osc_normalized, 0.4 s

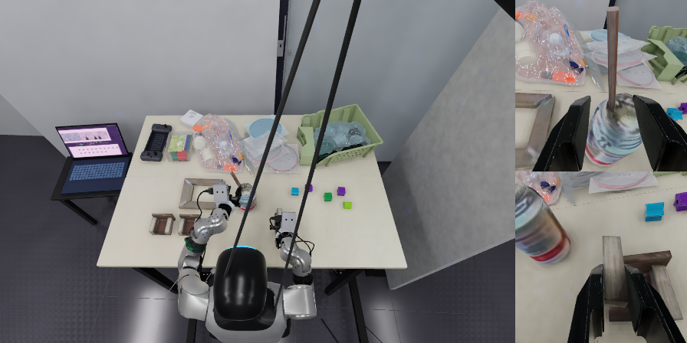R 313 -111 88, 89 11 -45, 3 -98 -18, 17. L 392 60 178, 93 -24 -29, -16 -95 26, 37. Camera -97 -40 1034, 55 1 -84, 0 -100 -1

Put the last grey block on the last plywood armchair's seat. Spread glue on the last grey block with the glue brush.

[-0.067, -0.011, -0.052, -0.160, -0.028, -0.024, 1.00, -0.075, 0.019, 0.001, 0.000, 0.000, 0.000, 0.05]
